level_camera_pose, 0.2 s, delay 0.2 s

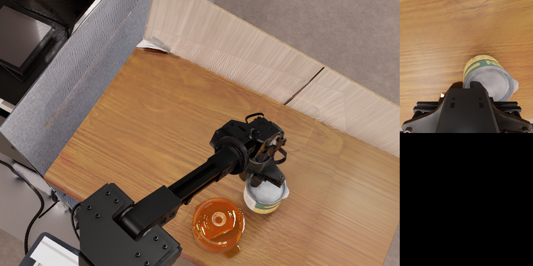R 86 788 296, 0 100 0, 84 0 -55, 8. Camera 870, 0 90 43, 100 0 0
R521697324500600500584500445008

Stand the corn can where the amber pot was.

R513695334500600499590499456000
